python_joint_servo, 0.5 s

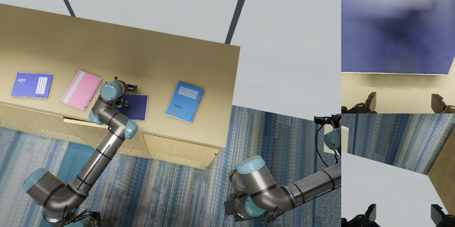R joints 15 -97 91 -92 -62 -70, 370 -861 405, 48 0 -88, 3 100 2, 88. L joints 47 -72 63 -108 -75 -26, 670 131 437, 49 -11 -86, 22 98 0, 88. Camera 6 -21 1753, 34 -5 -94, -14 -99 0
right.servo_j([0.263, -1.695, 1.590, -1.608, -1.091, -1.230])
right.gripper.move(0.088)
left.servo_j([0.828, -1.249, 1.103, -1.889, -1.316, -0.457])
left.gripper.move(0.088)

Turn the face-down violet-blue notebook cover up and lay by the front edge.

left.servo_j([0.841, -1.154, 0.918, -1.650, -1.394, -0.491])
